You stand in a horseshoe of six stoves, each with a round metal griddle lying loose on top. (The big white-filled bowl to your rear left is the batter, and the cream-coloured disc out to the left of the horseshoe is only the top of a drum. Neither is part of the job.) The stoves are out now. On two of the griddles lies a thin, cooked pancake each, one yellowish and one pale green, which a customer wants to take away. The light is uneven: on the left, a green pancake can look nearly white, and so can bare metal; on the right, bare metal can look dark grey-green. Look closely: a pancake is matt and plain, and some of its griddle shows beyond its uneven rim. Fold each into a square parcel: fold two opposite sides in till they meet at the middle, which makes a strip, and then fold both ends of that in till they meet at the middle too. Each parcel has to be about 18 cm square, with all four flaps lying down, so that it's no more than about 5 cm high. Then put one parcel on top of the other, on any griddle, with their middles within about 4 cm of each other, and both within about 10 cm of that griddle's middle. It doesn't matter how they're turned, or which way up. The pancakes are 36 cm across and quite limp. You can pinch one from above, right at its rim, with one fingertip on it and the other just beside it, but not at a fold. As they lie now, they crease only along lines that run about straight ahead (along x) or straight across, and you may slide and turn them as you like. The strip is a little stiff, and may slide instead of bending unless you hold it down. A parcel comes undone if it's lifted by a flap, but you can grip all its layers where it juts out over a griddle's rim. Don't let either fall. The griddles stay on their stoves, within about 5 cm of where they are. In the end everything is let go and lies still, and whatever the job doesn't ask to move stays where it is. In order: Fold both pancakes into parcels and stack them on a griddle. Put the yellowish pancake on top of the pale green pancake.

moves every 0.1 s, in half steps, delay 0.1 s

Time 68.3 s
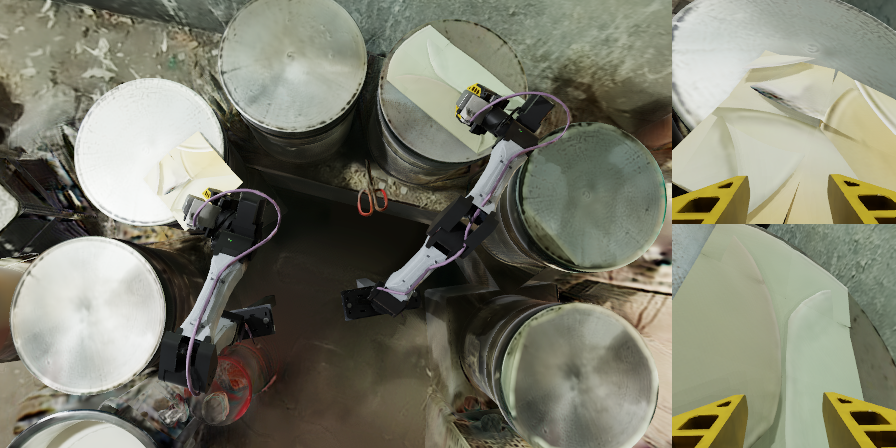C586 R583789350452552571548448571039 L422787283431554548544479587039

R515424494501560508500 L500466502477530488500
R515434492498560510500 L502462502479532489500
R513436492500560510500 L502460500480532487500
R512434490500560510500 L502458500480532487500
R512436486502562510500 L502458500480532487500
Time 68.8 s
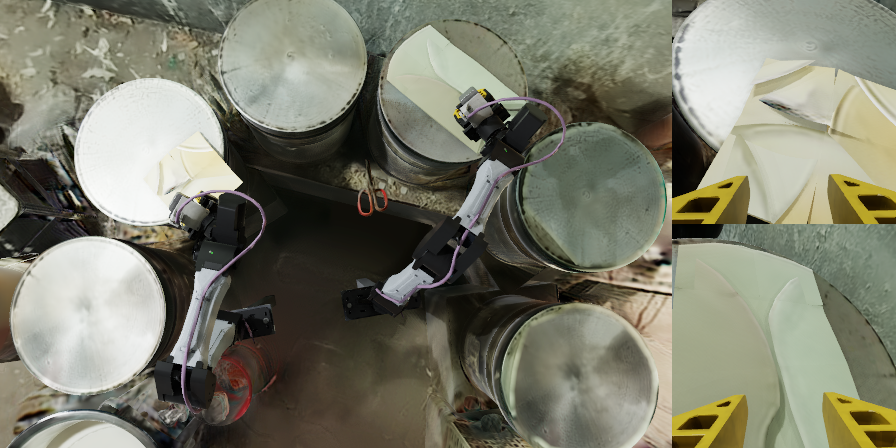C586 R582783345470553579573459555039 L419780280439562549554488583039

R513436484502562510500 L502460498482534487500
R513440482502562510500 L503462496482534487500
R513442482502562510500 L503458496482534487500
R514444478502564510500 L504456499484534487500
R514446476502564510500 L504456499484534487500
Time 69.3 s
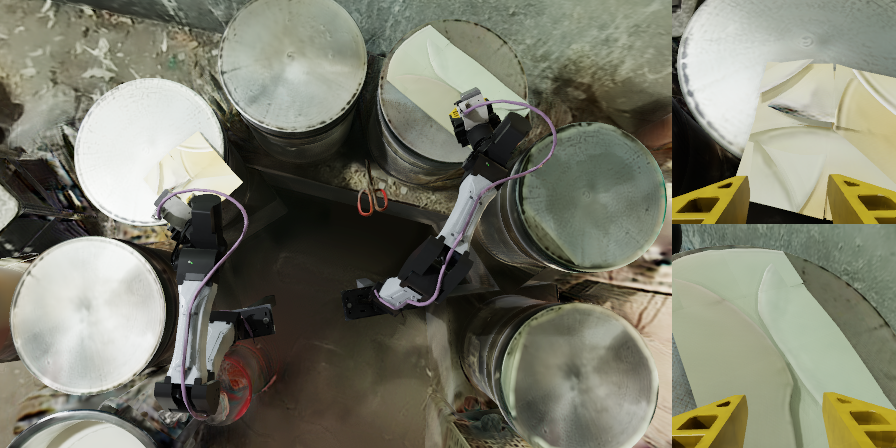C586 R581779341490557581590471532039 L415772278448571548564494577039

R514446474502564510500 L505458497484536487500
R516444472502564510500 L505456497484536487500
R515448468502566512500 L504456499486536486500
R514454464500566514500 L504458499486536486500
R512458459500566514500 L504462499484536485500
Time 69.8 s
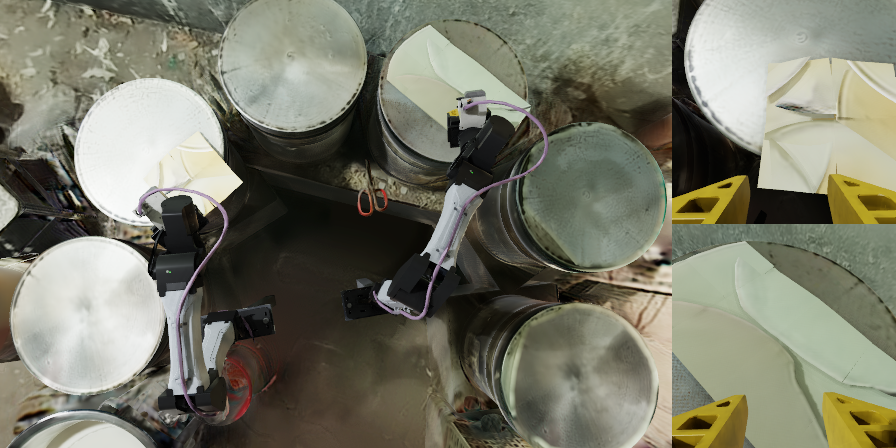C586 R579775336509561578598482503039 L412763276459578547573498568039

R513460457500566514500 L506462499482536487500
R513460455500566514500 L508462499484536487500
R511458455500566514500 L506462499484536485500
R513454457500564510500 L507466497486534486500
R514446462505558507500 L506468499488532486500
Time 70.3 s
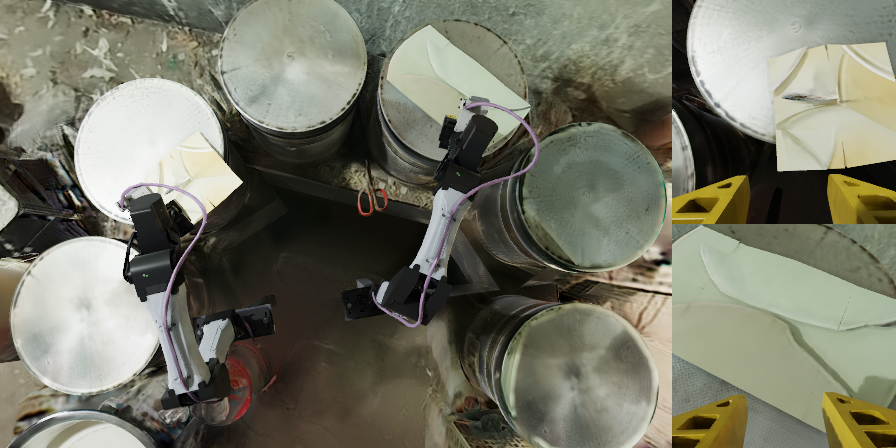C586 R577775330524570567596493473039 L409755274469585542582501557039

R517440468508552503500 L510474502492530489500
R518440474510540500500 L513482506496524489500
R517442480510534498500 L513486508498520490500
R513444480511532496500 L509482509500518490500
R511446481511532496500 L504478511499518492500
